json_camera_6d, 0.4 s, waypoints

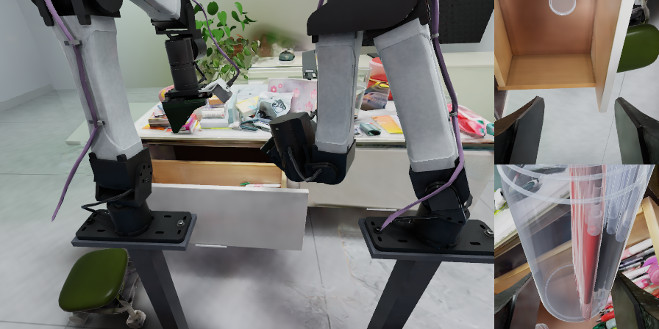R 82 -38 675, 3 -37 93, 76 61 22, 51. L -172 -105 659, 10 88 47, -6 48 -88, 54. Camera 819, -4 -84 -54
{"right": {"position": [0.082, -0.038, 0.675], "rotation": [0.652, -0.696, -0.299, 0.757, 0.615, 0.220], "gripper": 0.051}, "left": {"position": [-0.172, -0.105, 0.659], "rotation": [0.993, -0.055, -0.103, -0.065, 0.478, -0.876], "gripper": 0.054}}

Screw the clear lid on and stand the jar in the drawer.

{"right": {"position": [0.072, -0.025, 0.682], "rotation": [0.461, -0.803, -0.377, 0.883, 0.459, 0.100], "gripper": 0.036}, "left": {"position": [-0.203, -0.080, 0.698], "rotation": [0.993, 0.015, -0.117, -0.107, 0.536, -0.837], "gripper": 0.055}}
